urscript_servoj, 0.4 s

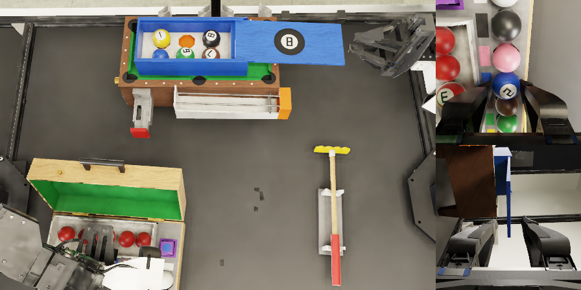R joints -88 15 51 -87 -91 -67, 260 -254 153, 1 100 6, 0 -6 100, 30. L joints -27 0 38 1 51 -22, -129 193 53, -1 -4 -100, -100 9 0, 32. Camera -144 -2 782, 33 0 -95, -1 -100 -1
servoj([-1.5402, 0.2565, 0.8975, -1.5254, -1.5845, -1.1628]) # right
rq_move(136) # right
servoj([-0.4689, 0.0041, 0.6556, 0.0218, 0.8859, -0.3757]) # left
rq_move(126) # left

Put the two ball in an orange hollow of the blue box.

rq_move(137) # right
servoj([-0.4605, -0.0873, 0.5792, 0.0175, 1.0504, -0.3769]) # left
rq_move(255) # left
